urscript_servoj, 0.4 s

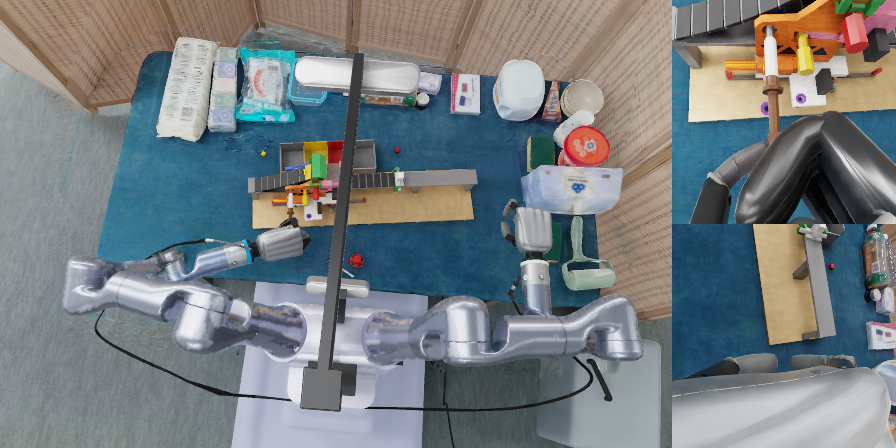R joints 7 -62 -2 -102 -83 85 -9, 318 -390 184, 40 46 -79, 90 -2 44, 12, tips -10 102 112, -23 122 132, -28 81 85, -45 82 78, -63 85 73. L joints -10 -72 -17 -103 147 45 50, 254 130 117, 51 -11 -85, 4 -99 15, 25, tips -5 92 120, 14 119 146, 16 84 79, 34 89 74, 51 87 66. Camera -70 -10 1304, 29 3 -96, 9 -100 0
servoj([0.1245, -1.0759, -0.0275, -1.7866, -1.4529, 1.4887, -0.1626]) # right
rq_move(226) # right
set_thumb([-0.010, 0.102, 0.112]) # right
set_index([-0.023, 0.122, 0.132]) # right
set_middle([-0.028, 0.081, 0.085]) # right
set_ring([-0.045, 0.082, 0.078]) # right
set_little([-0.063, 0.085, 0.073]) # right
servoj([-0.1756, -1.2645, -0.3045, -1.8037, 2.5664, 0.7802, 0.8796]) # left
rq_move(192) # left
set_thumb([-0.005, 0.092, 0.120]) # left
set_index([0.014, 0.119, 0.146]) # left
set_middle([0.016, 0.084, 0.079]) # left
set_ring([0.034, 0.089, 0.074]) # left
set_little([0.051, 0.087, 0.066]) # left

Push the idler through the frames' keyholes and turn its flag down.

rq_move(229) # right
set_index([-0.023, 0.123, 0.133]) # right
servoj([-0.1985, -1.2859, -0.3238, -1.8111, 2.5461, 0.7397, 0.8825]) # left
rq_move(255) # left
